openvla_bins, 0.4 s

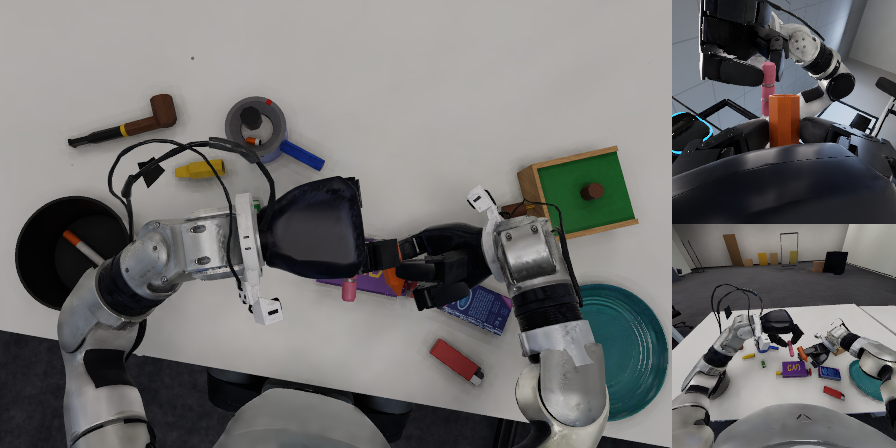R 64 49 609, -83 13 -55, -56 -11 82, 21, tips -19 67 118, -20 103 119, -53 46 56. L 15 27 553, 28 13 95, 95 9 -30, 13, tips 6 74 121, 12 103 120, 51 52 62. Camera 751, 0 -10 -99

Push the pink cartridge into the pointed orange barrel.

128 128 128 128 128 128 0 128 128 128 128 128 128 128 128 128 143 100 130 147 143 111 0 128 128 128 128 128 128 128 128 128
